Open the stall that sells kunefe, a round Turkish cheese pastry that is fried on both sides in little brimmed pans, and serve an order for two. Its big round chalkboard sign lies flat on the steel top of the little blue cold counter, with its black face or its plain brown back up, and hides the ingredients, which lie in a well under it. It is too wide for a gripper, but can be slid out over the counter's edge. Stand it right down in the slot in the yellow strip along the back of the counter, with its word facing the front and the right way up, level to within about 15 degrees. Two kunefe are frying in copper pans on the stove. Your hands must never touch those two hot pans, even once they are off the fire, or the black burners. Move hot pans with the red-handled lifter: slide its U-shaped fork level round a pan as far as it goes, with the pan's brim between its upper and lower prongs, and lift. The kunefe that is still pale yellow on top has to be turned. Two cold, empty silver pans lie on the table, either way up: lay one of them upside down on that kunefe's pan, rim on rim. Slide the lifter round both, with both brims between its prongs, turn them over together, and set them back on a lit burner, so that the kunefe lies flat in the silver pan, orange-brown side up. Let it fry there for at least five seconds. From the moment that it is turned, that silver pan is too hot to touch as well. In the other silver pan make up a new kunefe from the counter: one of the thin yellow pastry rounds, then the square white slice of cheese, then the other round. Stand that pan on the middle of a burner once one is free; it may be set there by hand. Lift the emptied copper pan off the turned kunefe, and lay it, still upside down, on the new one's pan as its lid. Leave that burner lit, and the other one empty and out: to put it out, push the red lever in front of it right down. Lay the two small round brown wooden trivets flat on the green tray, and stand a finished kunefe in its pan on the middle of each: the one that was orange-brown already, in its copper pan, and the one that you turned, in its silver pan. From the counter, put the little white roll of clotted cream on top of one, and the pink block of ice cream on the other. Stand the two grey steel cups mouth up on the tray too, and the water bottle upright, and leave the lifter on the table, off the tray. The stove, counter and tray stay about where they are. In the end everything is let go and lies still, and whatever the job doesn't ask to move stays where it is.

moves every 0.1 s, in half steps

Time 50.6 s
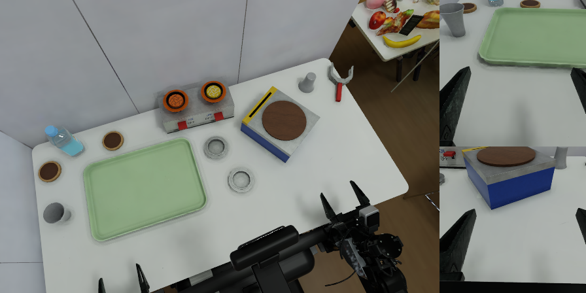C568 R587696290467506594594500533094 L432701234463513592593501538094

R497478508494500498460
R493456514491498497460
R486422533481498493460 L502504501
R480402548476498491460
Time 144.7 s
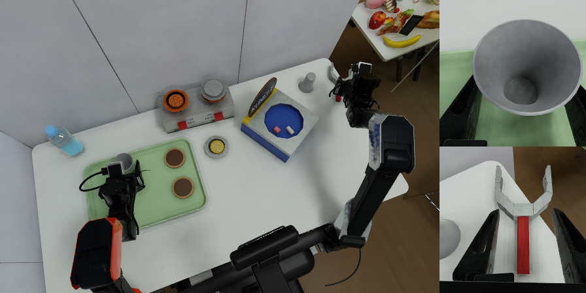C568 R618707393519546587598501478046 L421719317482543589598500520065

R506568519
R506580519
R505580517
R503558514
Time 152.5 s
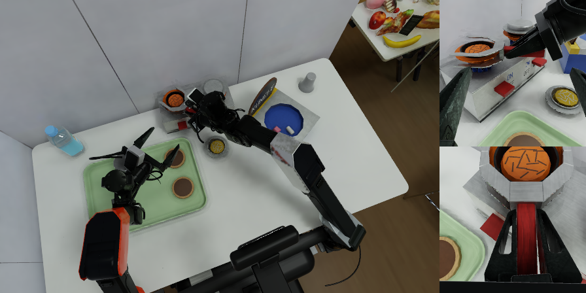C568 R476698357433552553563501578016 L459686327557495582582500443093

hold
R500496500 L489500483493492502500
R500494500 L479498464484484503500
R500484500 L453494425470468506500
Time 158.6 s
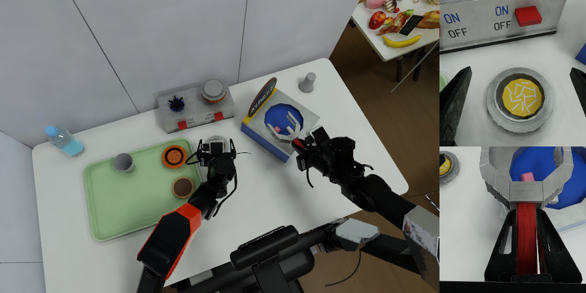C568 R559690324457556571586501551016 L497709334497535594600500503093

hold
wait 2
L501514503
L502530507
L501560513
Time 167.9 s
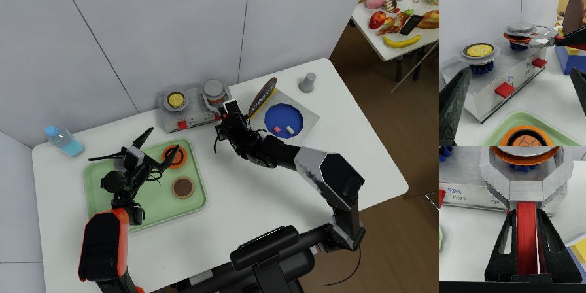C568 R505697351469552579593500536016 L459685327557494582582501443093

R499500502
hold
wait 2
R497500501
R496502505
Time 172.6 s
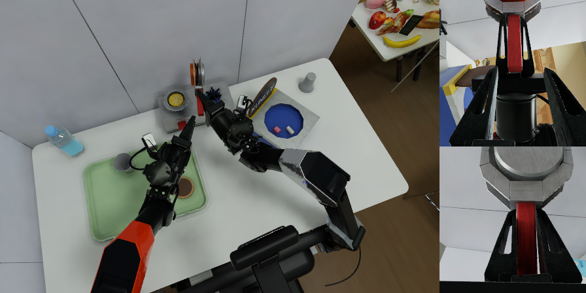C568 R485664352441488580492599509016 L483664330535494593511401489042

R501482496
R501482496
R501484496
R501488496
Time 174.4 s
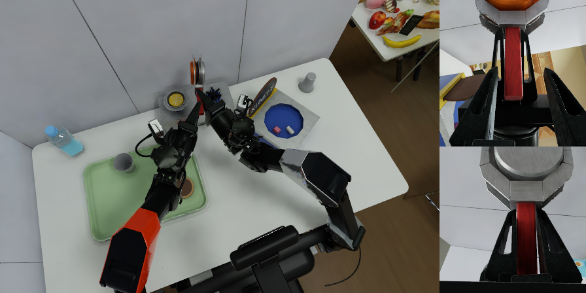C568 R485662352441485579490599511016 L487661340534493594511401488042

L504508508
L501506503
L501506503
L499506502
L499506502
L499504502
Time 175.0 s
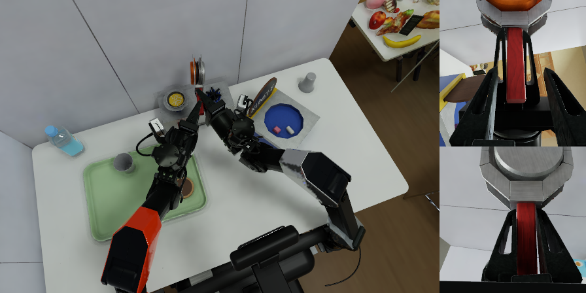C568 R485662352441485579490599510016 L487662340534493594511401489042

hold
hold
hold
hold
L500500500500500500460
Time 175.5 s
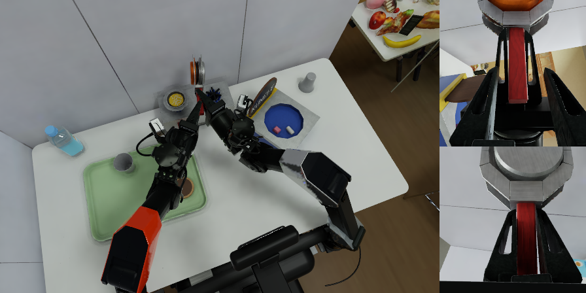C568 R485662352441485579490599510016 L487662341534493594511401489035

L500500500500500500460
L500500500500500500472
R497504501 L500498500500500500485
R497504501 L500498500500500500485
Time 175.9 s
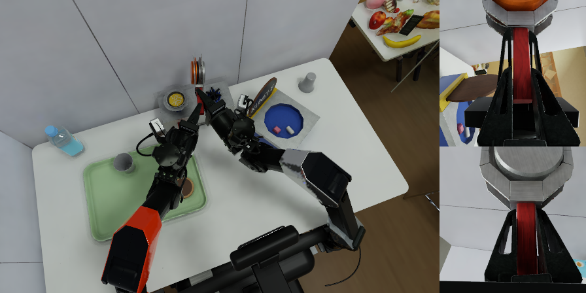C568 R485661351441485579489599511016 L487663341534494594511401489016

L500496500500500500485
hold
R499504502
R497504501
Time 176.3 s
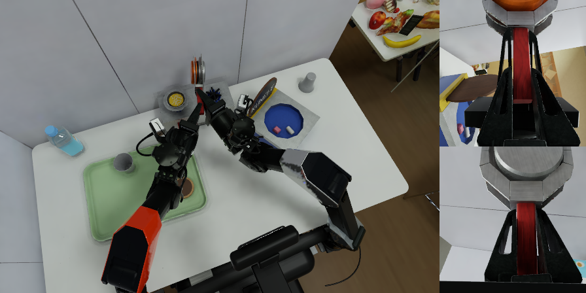C568 R485661352441485579489599511016 L487663341534494594512401489016

R498504499
R498504499
R498504499
R498504499
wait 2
R500502500500500500526
R500502500500500500526
R500502500498500499521
R500504500 L499490497
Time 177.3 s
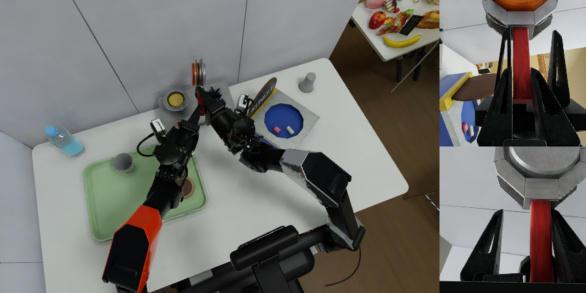C568 R485661352441485579489599511040 L487665341534496594512401492016

R500504500 L499488497
L499488497
L499490497
L499492497
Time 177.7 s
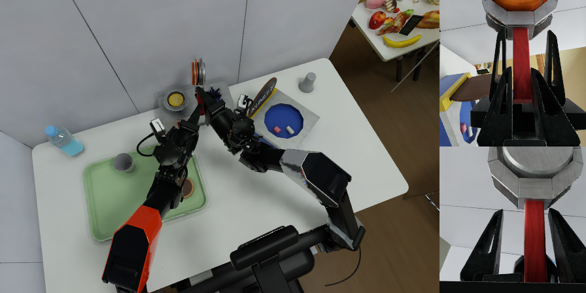C568 R485661351441485579490599511040 L487664341534495594512401491016

L501494498
hold
hold
hold
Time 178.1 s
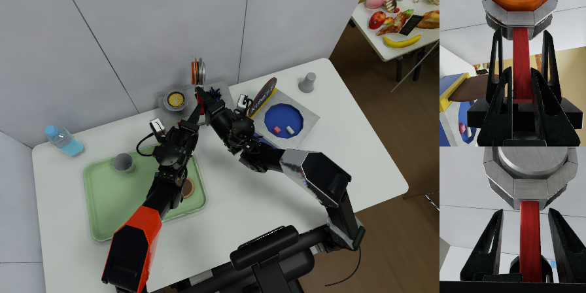C568 R485662351441485579490599511040 L487663341534495594512401490016

R511498487500500500540
R520500473502500501540
R538508454510498491538 L501508503502502511490
R552518445518498481519 L500514504502504522490
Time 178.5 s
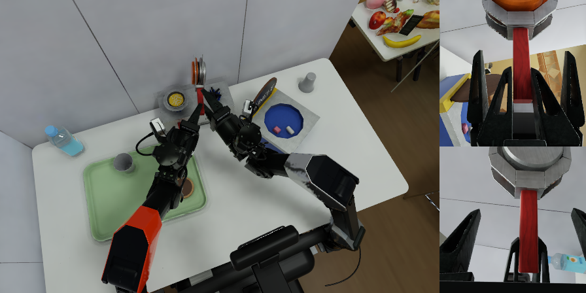C568 R490663346440485579494599515088 L488664341535495593516402489016

R553530460530496466508 L501530509501508543490
R547536477540494455500 L499546515499508559490
R546542491543496452500 L497552518499508566490
R544542495541496451500 L500552517499510566490
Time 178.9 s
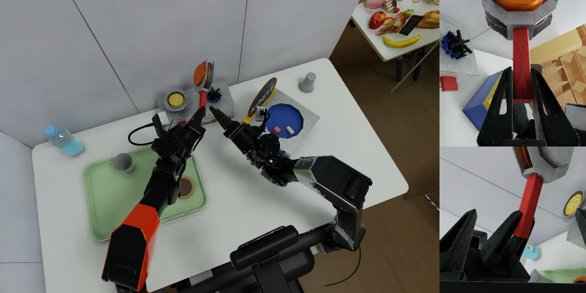C568 R498669341431484571523587543092 L488671343540510591554417485016

R544536495541496451500 L502550518499510566490
R544534495543496454500 L502550518500510568490
R544534495543496454500 L502550518500508568490
R543536494541496451500 L500550517499508566490
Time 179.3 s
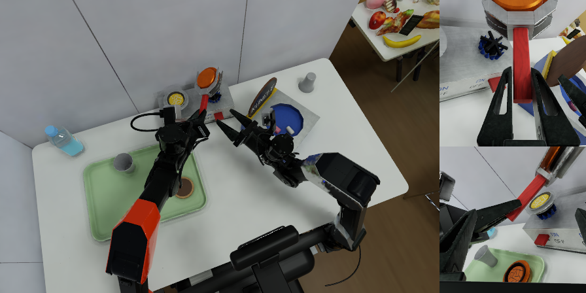C568 R506677339423488563547557568092 L487679346537528589586453479016

R544534495541496451500 L503552516499510566490
R544532495543496452500 L505552517498510568490
R542532496539496457500 L505552515498508557490
R538530495536496460500 L507552511498508546490
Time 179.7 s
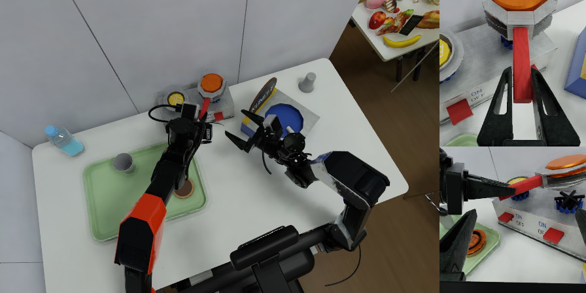C568 R513683338418497558557516581092 L487687348527541587596494473016

R527522497526498471500 L504542506497504525490
R518514498515500482500 L503532503497500508490
R509506499507500492500 L501518503
R504502500 L502510501
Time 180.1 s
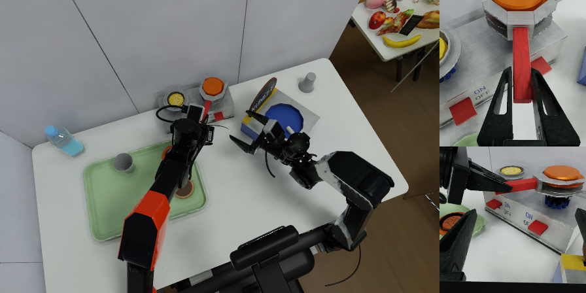C568 R516685338418500557557501582092 L488692349525543587596500472016

L502508501
L502506501
L500506500
L500506500
L500506500
L500506500
hold
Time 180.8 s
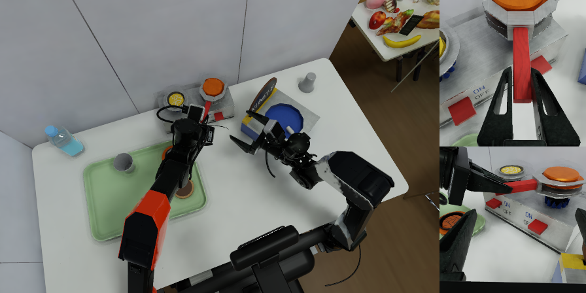C568 R516686338418500557557501582092 L488692349525544586596500472016

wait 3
L502502501
L502506501
L502512501
L503516499500502500490
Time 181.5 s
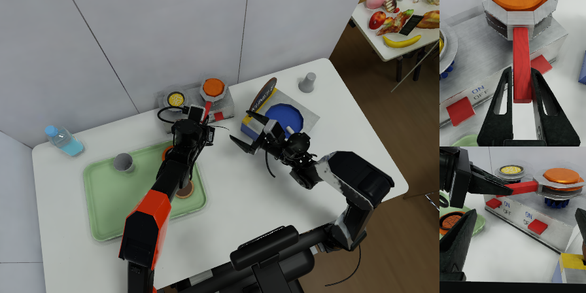C568 R516686338418500557557501582092 L488693349525543587596500472016

L503512499
L501508498
L501508498
L501508498
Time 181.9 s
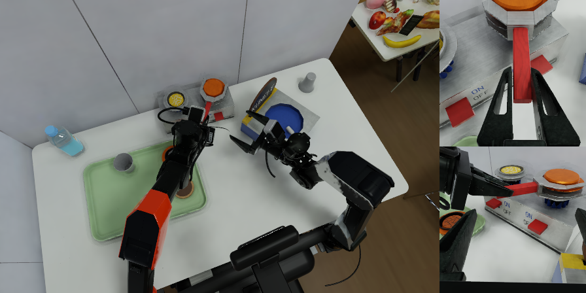C568 R516686338418500557557501582092 L488694349525543587596500472016

L501508498
L501508498
L501506498
L500506500
L500506500
L500506500
L500504500
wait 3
L499500497
L498498495
L497498490
L497494486
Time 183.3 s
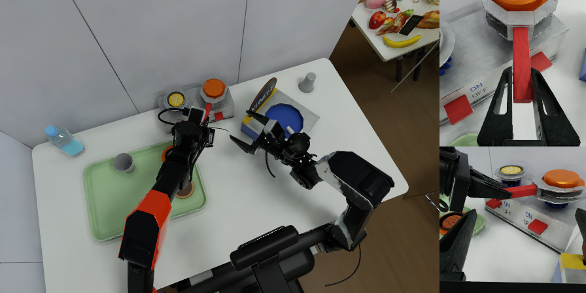C568 R516686338418500557557501582092 L488695348526544586596500471016

L495492483
L494492483
L494492483
L494492483
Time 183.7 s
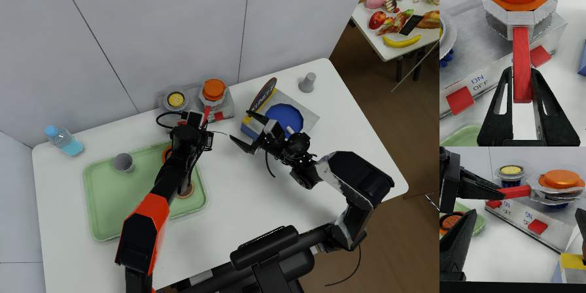C568 R516686338418500557557501582092 L487695345526544586596500471016

L494492483
L495492483
L495492485
L495492483
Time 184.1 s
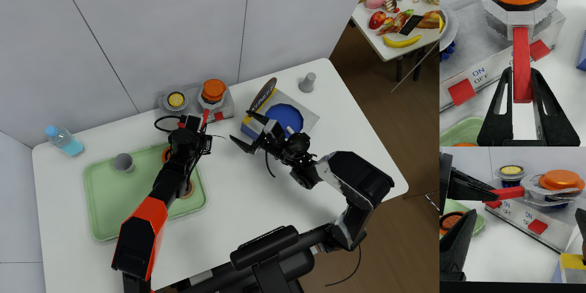C568 R516686338418500557557501582092 L486695342526544586596500471016

L494492483
L494492483
L494492483
L495492483
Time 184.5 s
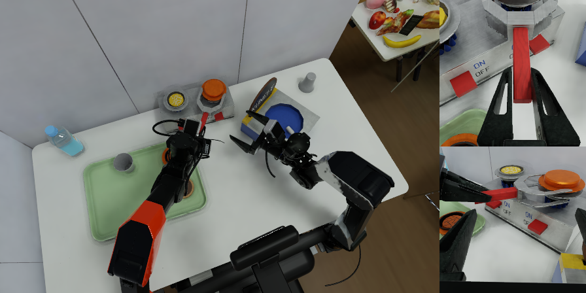C568 R516686338418500557557501582092 L485695339526544586596500471016

L495492483
L494492483
L491494478
L488496474
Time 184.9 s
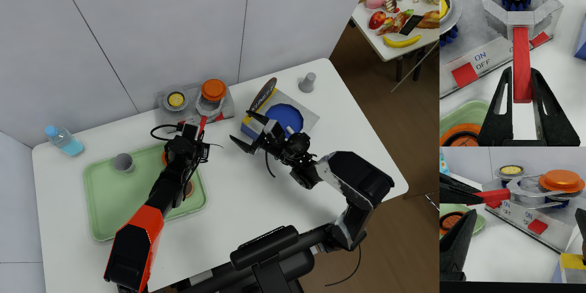C568 R516686338418500557557501582092 L484695336526544586596500471016

L487488472
L489478472
L494474487
L499478502
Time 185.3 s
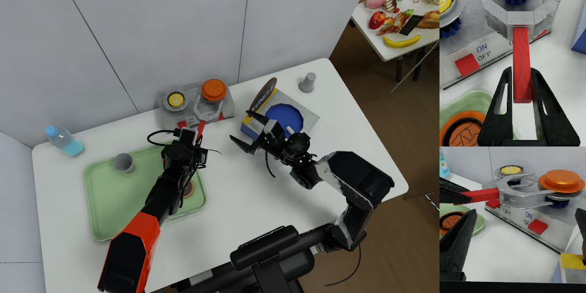C568 R516686338418500557557501582092 L483693332526544586596500471016

L501488513
L504496518
L501500513
L500504504
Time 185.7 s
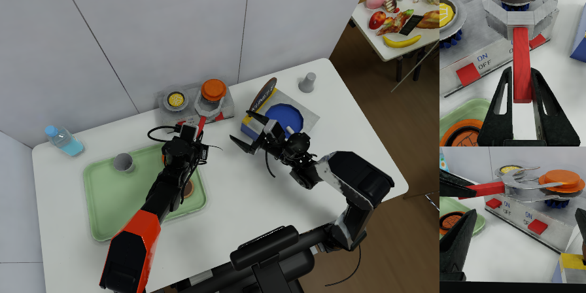C568 R516686338418500557557501582092 L484692334526543586596500471016

hold
hold
hold
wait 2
L499496502
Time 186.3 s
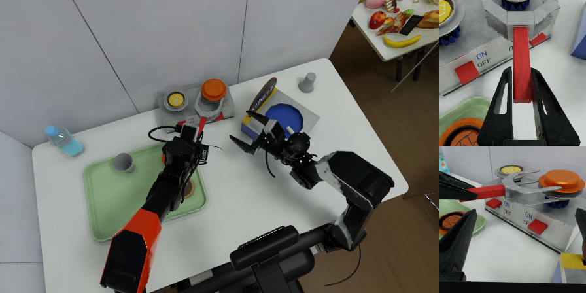C568 R516686338418500557557501582092 L484692334526544586596500471016

L499496504
L496498505
L495500507
L497502508
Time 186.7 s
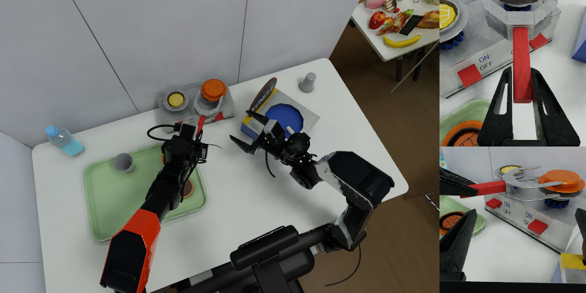C568 R516686338418500557557501582092 L483691335526543587596500471016

L501504509
L503504510
L503504510
L503506510
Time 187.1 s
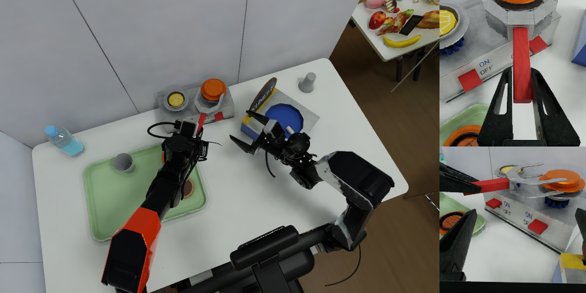C568 R516686338418500557557501582092 L484690337526542587596500471016

L503506510
L503506510
L501506509
L501506509
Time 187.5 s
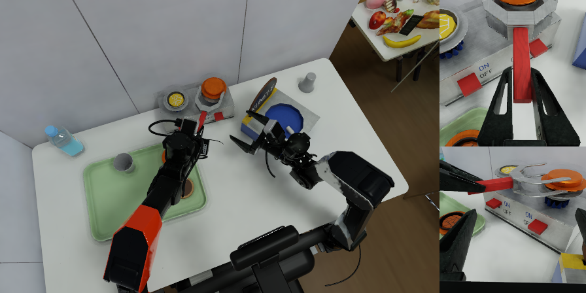C568 R516686338418500557557501582092 L484690338526542587596500471016

L501506509
L500506506
L499506502
L499506502
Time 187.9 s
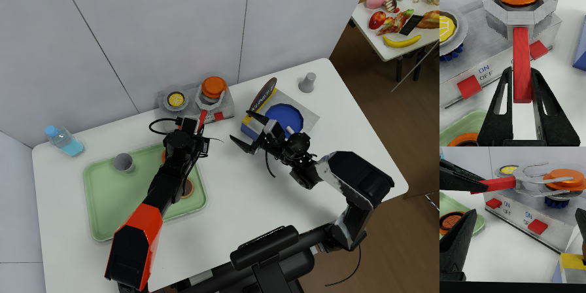C568 R516686338418500557557501582092 L485690339526542587596500471016

L500506500
L500506500
hold
hold
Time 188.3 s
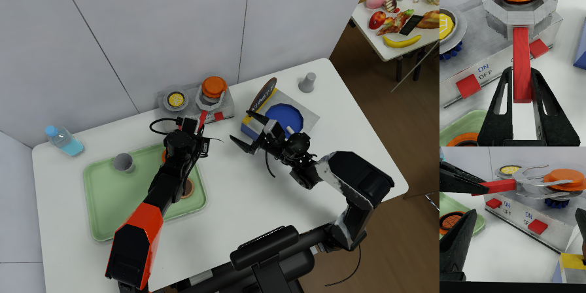C568 R516686338418500557557501582092 L485691339526543586596500471016

hold
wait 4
L500500500
L498502499
L498504499
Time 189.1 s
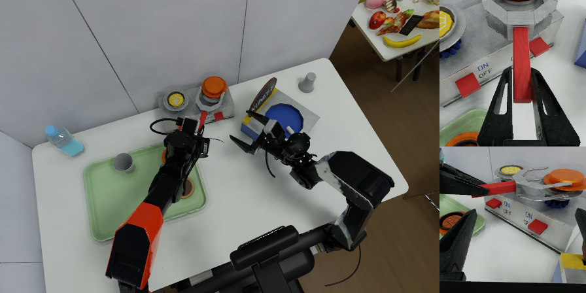C568 R516686338418500557557501582092 L484692339526543586596500471016

L499502502
L501500503
L502500505
L504500508
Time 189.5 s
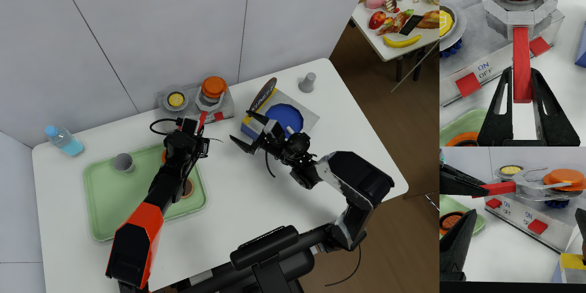C568 R516686338418500557557501582092 L484692340526543586596500471016

L503500510
L503500510
L504502508
L504500508
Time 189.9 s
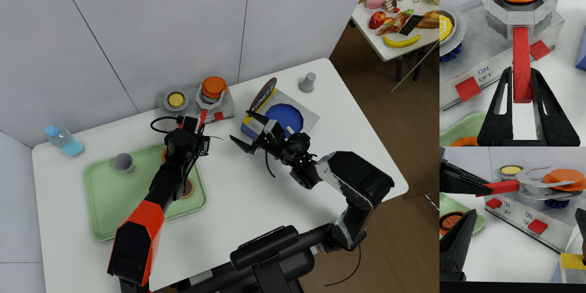C568 R516686338418500557557501582092 L485692341526543587596500471016

L502500505
hold
hold
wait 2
L504500501
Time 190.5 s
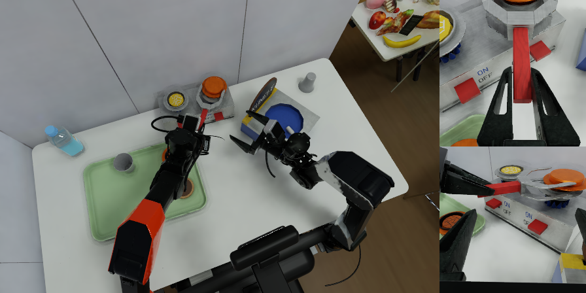C568 R516686338418500557557501582092 L485692342526543586596500471016

L505498504
L506498507
L505498510
L505500515
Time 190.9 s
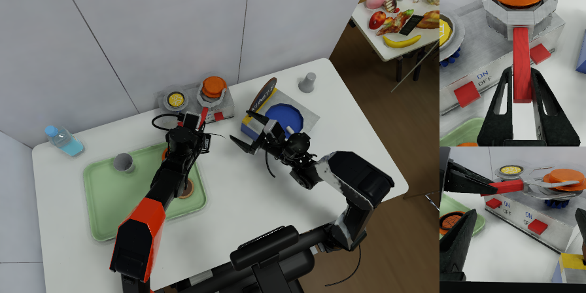C568 R516686338418500557557501582092 L486692343526543586596500471016

L505500515
L505500515
L505502515
L505502515
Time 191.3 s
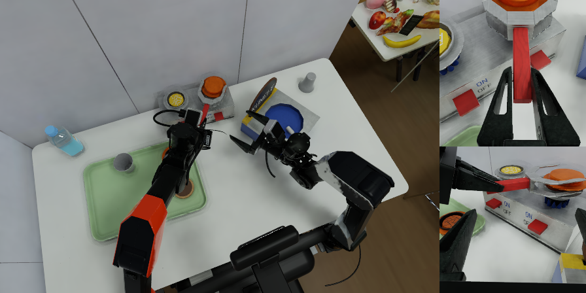C568 R516686338418500557557501582092 L486691346526543587596500471016

L505502515
L503502514
L504502512
L504502512
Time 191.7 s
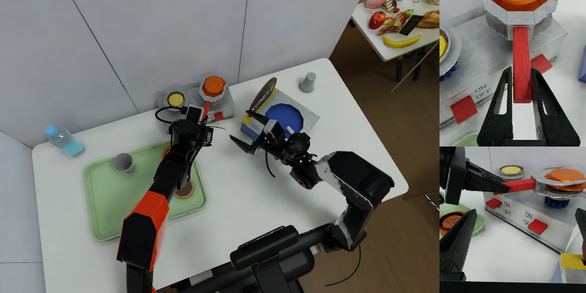C568 R516686338418500557557501582092 L487692348526543586596500471016

L504500508
hold
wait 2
L500498500
L498496499
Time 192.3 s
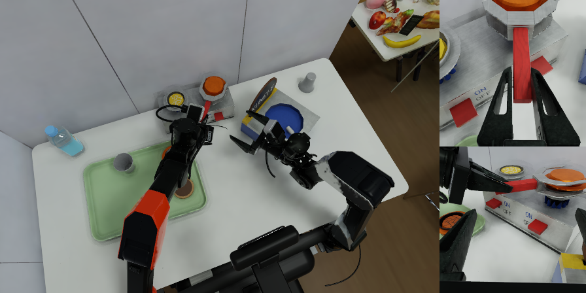C568 R516686338418500557557501582092 L487692349526543586596500471016

L498488499
L500480500
L496464499
L491454497500498500490
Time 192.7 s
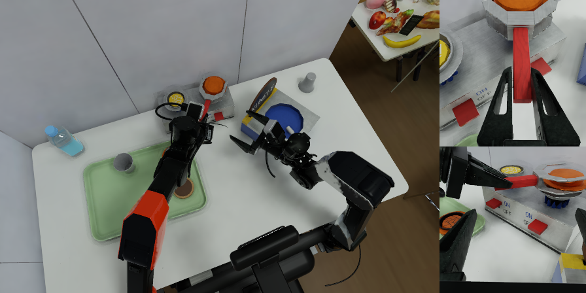C568 R516686338418500557557501582092 L487690349526545585596500471016

L466446483503492499490
L443438475505488498490
L419446466505486498490
L411460463505484498490
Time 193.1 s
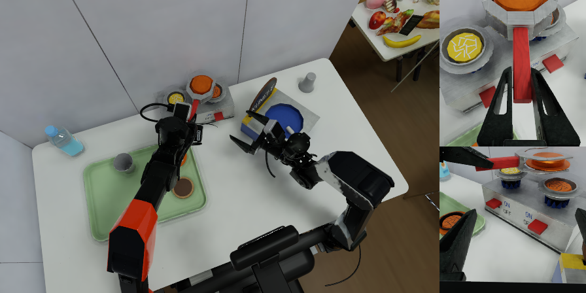C568 R516686338418500557557501582092 L477683344520545587597501478016

L412486461504484500490
L417508461504484500490
L435520467503488499490
L453524476503492499490
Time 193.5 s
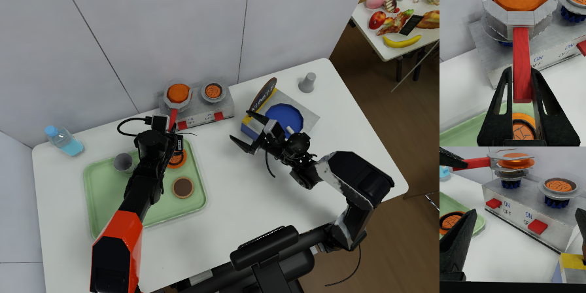C568 R516686338418500557557501582092 L462687338511545588599501487016

L479514488
L493506495
L498496499
L500492500
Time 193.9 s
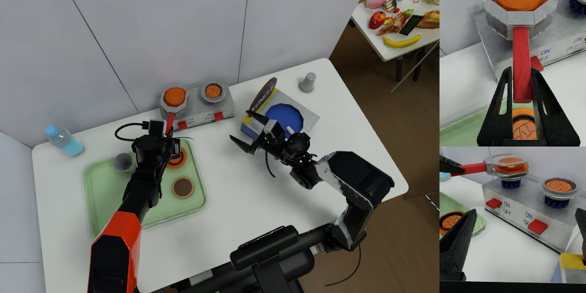C568 R516686338418500557557501582092 L460690337510545589599501488016

L500492500
L500490500
L502490501
L502490501
L500492500
L500492500
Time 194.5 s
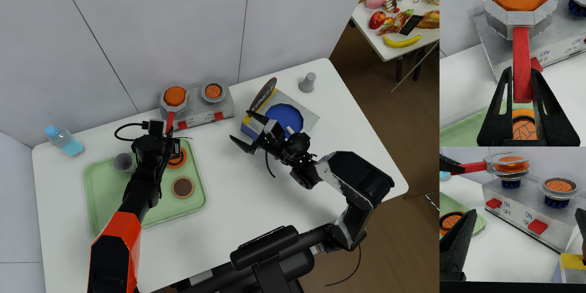C568 R516686338418500557557501582092 L461689337511544589599501488016

L500496500
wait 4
L498502499
L497508501
L497512501
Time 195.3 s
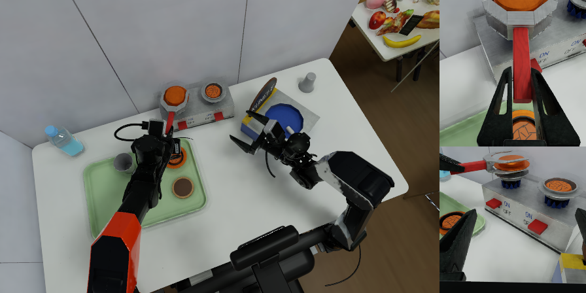C568 R516686338418500557557501582092 L461689337511543589599501487016

L498516499
L498520499
L498516499
L497512501
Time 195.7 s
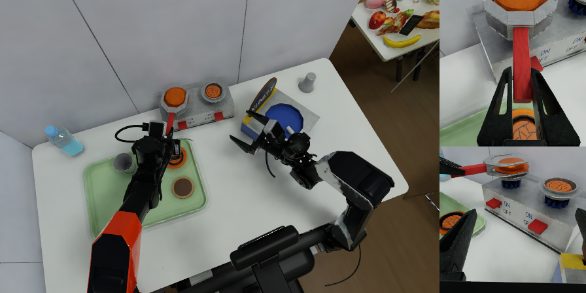C568 R516686338418500557557501582092 L461691337511543589599501487016

L497508501
L497508501
L498506499
L500506500
L500506500
L500506500
L500504500
L500504500
hold
L500504496
L500504494
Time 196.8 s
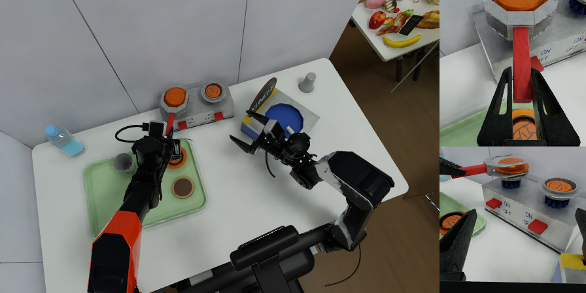C568 R516686338418500557557501582092 L460691337511543589599501488016

L500500489
L499496485
L498496482
L498496482
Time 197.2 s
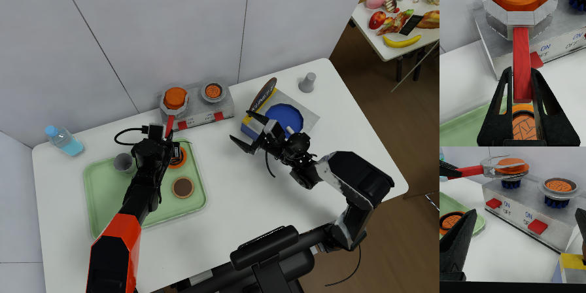C568 R516686338418500557557501582092 L460691335511544589599501488016

L498496482
L498494482
L498492482
L500492483
